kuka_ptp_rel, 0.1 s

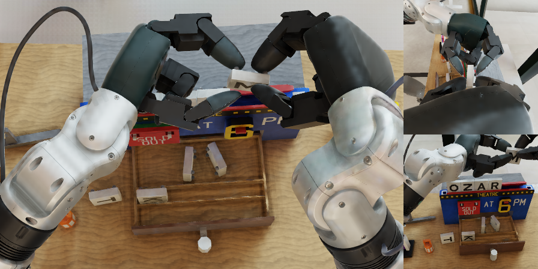R joints -73 -27 19 5 -53 72 72, 377 -63 326, 10 81 -58, 99 -6 8, 12, tips -25 70 123, -25 90 121, -58 39 54. L joints -73 33 -36 13 -62 42 17, 379 -37 320, -9 -99 -9, 99 -10 13, 21, tips 13 66 125, 12 89 123, 46 35 50. Camera 144 -8 880, 31 0 -95, 2 -100 0

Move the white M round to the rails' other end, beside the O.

R: GRIP(0.0)
L: PTP_REL {A1 0.02, A2 0.06, A3 0.05, A4 -0.02, A5 -0.09, A6 0.09, A7 0.07}
L: GRIP(22.9)
